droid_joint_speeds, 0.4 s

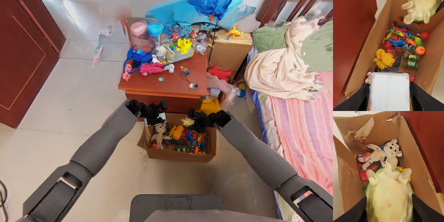R joints -12 -27 37 77 4 -22 41, 534 -77 403, 26 58 -77, 92 -39 2, 51. L joints 18 27 -38 -73 -7 16 52, 561 87 428, 15 -62 -77, -97 -24 0, 51. Torso joints -520. Base. Camera 161 60 1244, 47 0 -88, 0 -100 0

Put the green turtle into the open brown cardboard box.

[0.07, 0.08, -0.05, -0.19, 0.01, 0.03, -0.19, 0.88, -0.07, -0.15, 0.00, 0.22, -0.04, 0.01, -0.25, 0.90, 0.000, 0.000, 0.000, 0.000]
